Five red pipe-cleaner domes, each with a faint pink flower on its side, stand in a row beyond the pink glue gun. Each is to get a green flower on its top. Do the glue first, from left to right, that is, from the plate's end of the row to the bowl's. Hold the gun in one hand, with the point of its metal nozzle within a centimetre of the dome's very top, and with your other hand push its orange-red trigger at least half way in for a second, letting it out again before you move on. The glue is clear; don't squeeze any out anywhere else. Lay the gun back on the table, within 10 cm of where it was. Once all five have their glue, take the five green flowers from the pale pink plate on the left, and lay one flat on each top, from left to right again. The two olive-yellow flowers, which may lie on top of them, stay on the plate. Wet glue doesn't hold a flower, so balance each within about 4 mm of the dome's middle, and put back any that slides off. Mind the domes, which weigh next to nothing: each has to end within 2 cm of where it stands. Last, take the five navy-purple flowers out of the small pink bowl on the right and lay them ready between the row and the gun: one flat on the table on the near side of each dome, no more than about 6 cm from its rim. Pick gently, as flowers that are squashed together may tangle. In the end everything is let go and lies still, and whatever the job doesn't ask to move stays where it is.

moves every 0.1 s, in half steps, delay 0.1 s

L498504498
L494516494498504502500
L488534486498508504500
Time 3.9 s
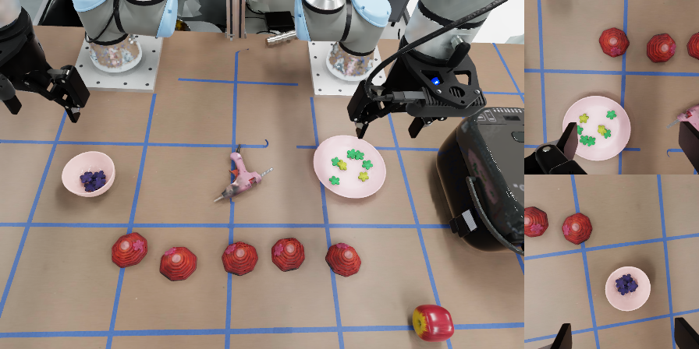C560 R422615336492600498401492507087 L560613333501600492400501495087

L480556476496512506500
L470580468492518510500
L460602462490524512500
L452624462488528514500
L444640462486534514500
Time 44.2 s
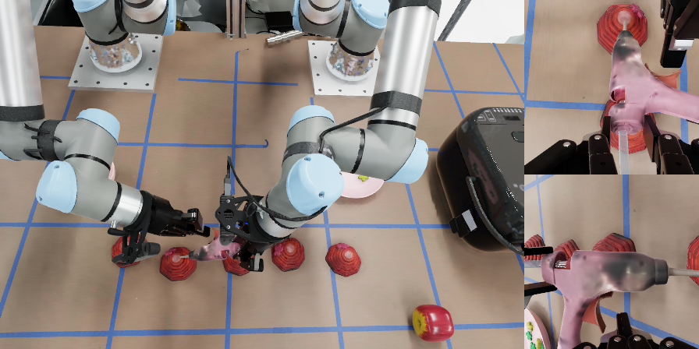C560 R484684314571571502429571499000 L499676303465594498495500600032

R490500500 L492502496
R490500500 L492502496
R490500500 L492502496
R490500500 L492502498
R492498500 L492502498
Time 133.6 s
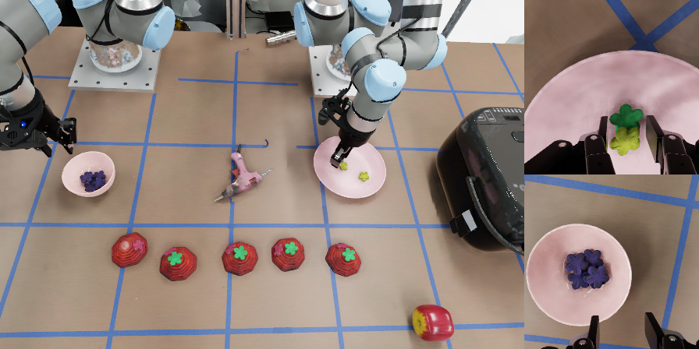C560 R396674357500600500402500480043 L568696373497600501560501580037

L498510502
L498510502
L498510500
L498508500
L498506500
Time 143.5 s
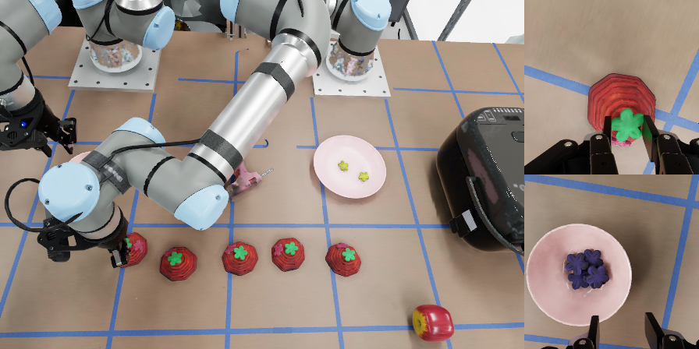C560 R396674357500600500402500480043 L437690309495600507464492593032

L508444504500500500509
L514432506
L512444504
L510460504
L506476502
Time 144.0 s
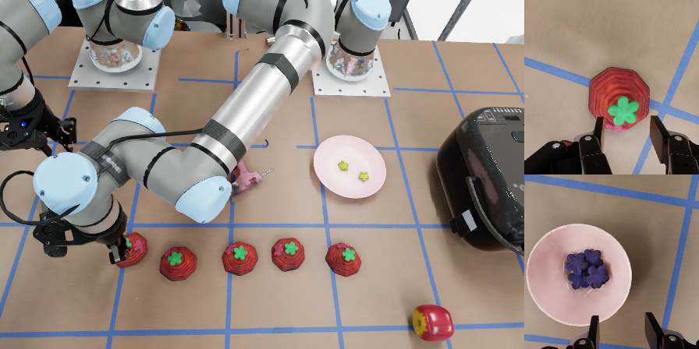C560 R396674357500600500402500480043 L438683310495600507464491593044

L504486502
L502490500
L500494500
L500494500
hold
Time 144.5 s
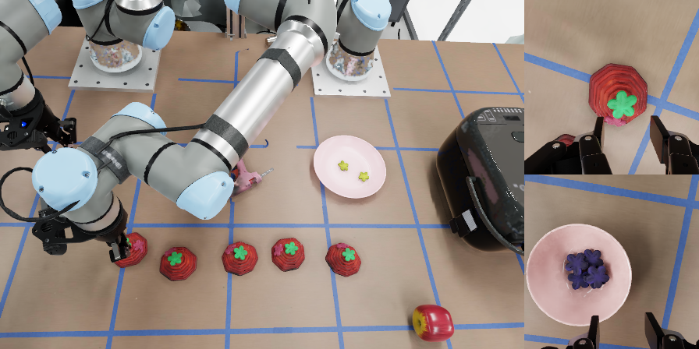C560 R396674357500600500402500480043 L439681310495600507464491593044

hold
hold
hold
hold
hold
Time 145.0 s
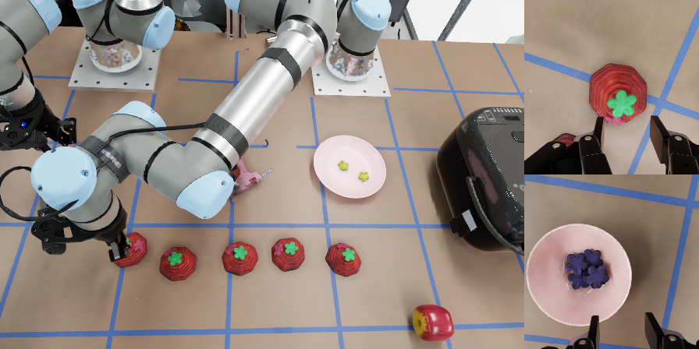C560 R396674357500600500402500480043 L439680310495600507464491593044

hold
L508498498
L532484488
L568462476498498500500
L616436462
L666408452496496500500
L716384452496494500500
L680406464
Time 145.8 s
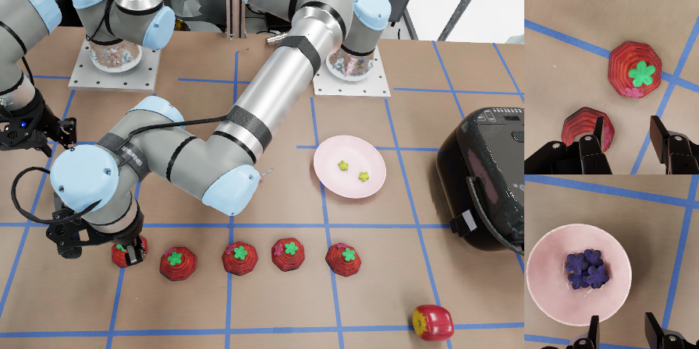C560 R396674357500600500402500480043 L454671305495600506463493592044

L714394472498494500500
L748384488498494498500
L704408496
L742396514498494498500
L772392540496492498500
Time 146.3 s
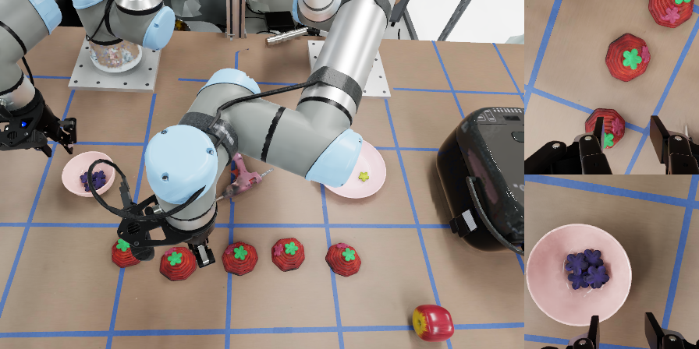C560 R396674357500600500402500480043 L487655302495600504460494591044

L722416540496494500500
L752412568496494498500
L684440558
L716436588498494498500
L740438622498492498500
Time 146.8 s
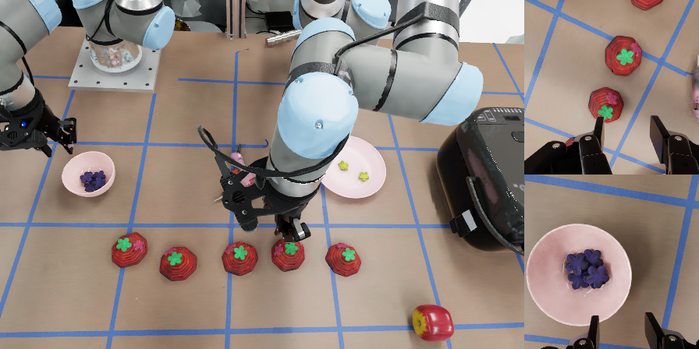C560 R396674357500600500402500480043 L519643308496600502457496590044

L696452606498494498500
L710458638498492498500
L710470666498492498500
L664482638498494498500
L664492664498494498500
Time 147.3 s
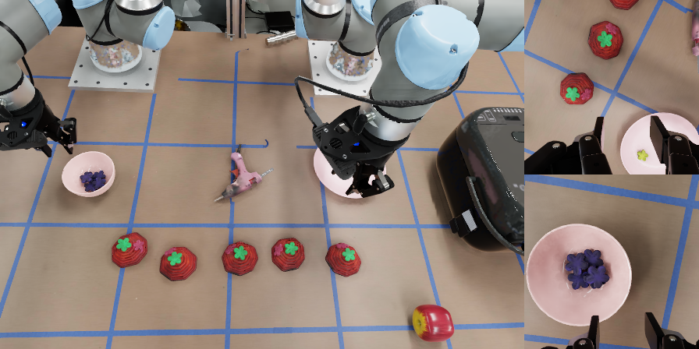C560 R396674357500600500402500480043 L551635326497600501454497589044

L654508680498494496500
L648522700498492496500
L636536708500492496500
L614548702500492496500
L590556684500494496500
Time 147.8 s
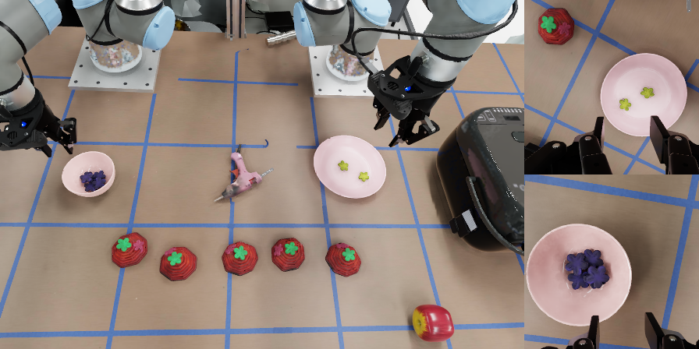C560 R396674357500600500402500480043 L575635353498600500450499587044

L568558660500494498500
L548552628
L532542592
L518528558
L510518532
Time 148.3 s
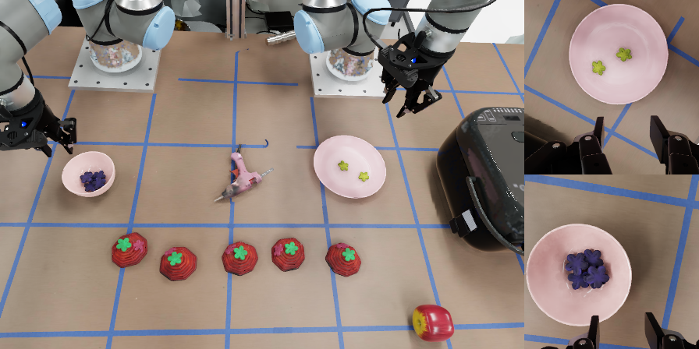C560 R396674357500600500402500480043 L585643376500600500448500585044

L504510516
L502506508
L500504504
L500504502
hold
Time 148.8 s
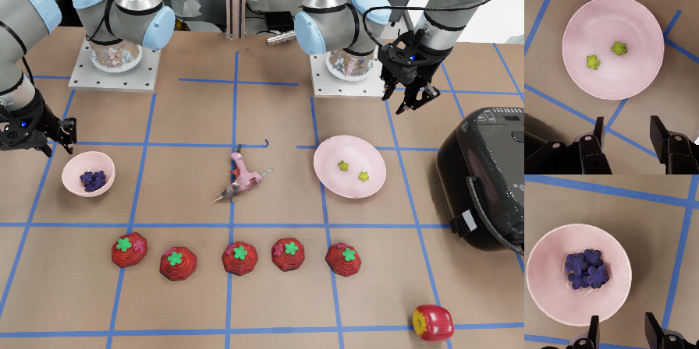C560 R396674357500600500402500480043 L586644379500600500448500585044

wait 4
R500502500500496500500
R502504498500488500500
R506508496500474500500
R510512494500458500500
R514518490498442498500
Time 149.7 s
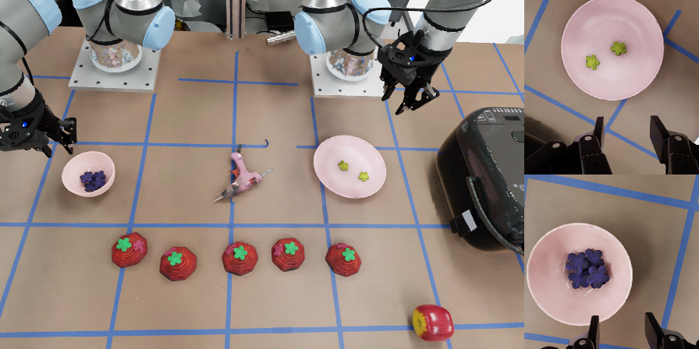C560 R396674357500600500403500475043 L586644379499600500448500585044

R518522488498428498500
R522526488498418498500
R524528488498410500500
R524530488498406500500
R526530486498404500500
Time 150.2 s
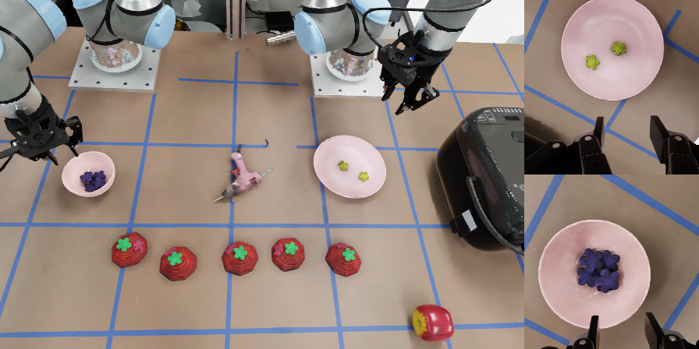C560 R399677355501600499419500442043 L586644379499600500448500585044

R524528488498406500500
R524526488498412500500
R522524490498422500500
R518520492498436500500
R514516494498452500500
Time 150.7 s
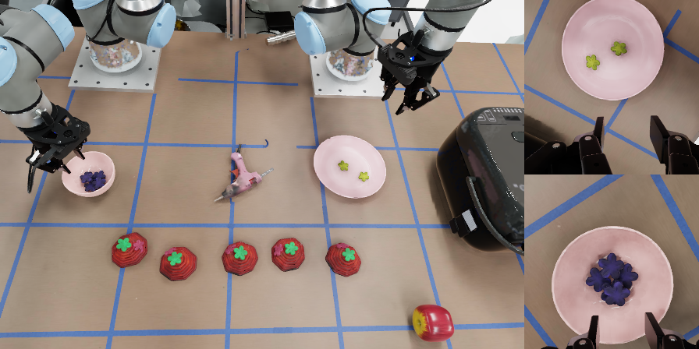C560 R402681353501600499454499411043 L586644379499600500448500585044

R510512496500470500500
R506508498500482500500
R504504500500492500500
hold
hold
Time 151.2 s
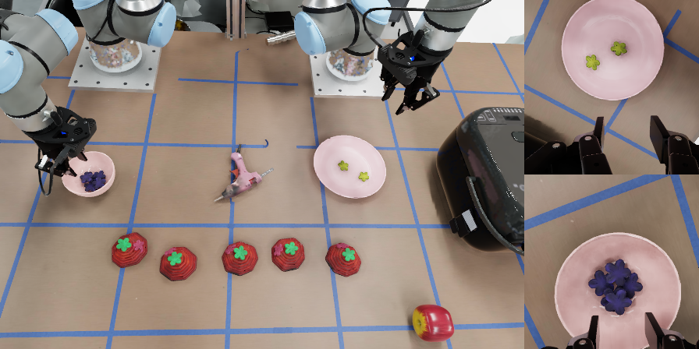C560 R404683353501600499470499405043 L586644379499600500448500585044

hold
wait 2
R500508500500500500494
R500516498502500500494
R500524498502502500494
R500530498
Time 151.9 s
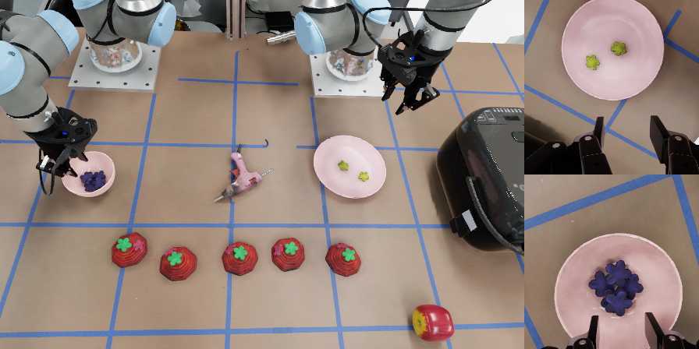C560 R404684353501600499470499405038 L586644379499600500448500585044

R500526498
R500524500
R500524500
R500522500502502502500
R500522500
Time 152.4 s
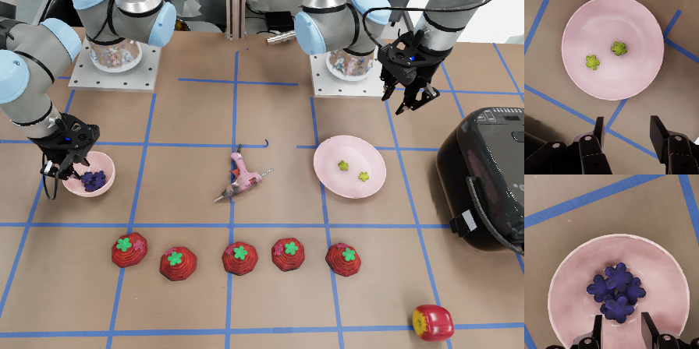C560 R404687353501600499469500405037 L586644379499600500448500585044

R500520500
R500520500
R500518500
R500516500
R500514500
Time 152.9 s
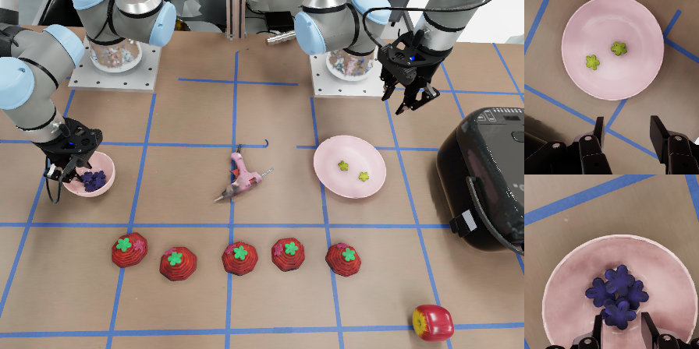C560 R404690353500600500469500405037 L586644379499600500448500585044

R500514500
R498512500
R498512500
R498510500
R498508500
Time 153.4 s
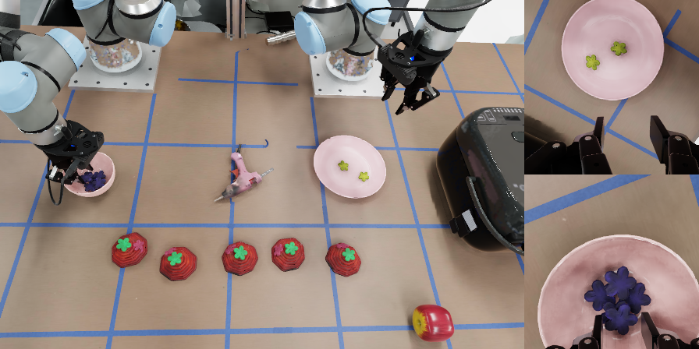C560 R404692353500600500469500405037 L586644379499600500448500585044

R500508500
R500508500
R500508500
R500508500
R500508500
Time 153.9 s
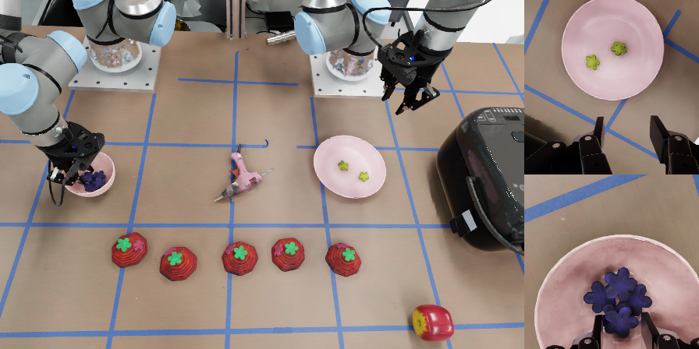C560 R404694353500600500469500405037 L586644379499600500448500585044

R498508500
R498508500
R498510500
R498508500
R498506500
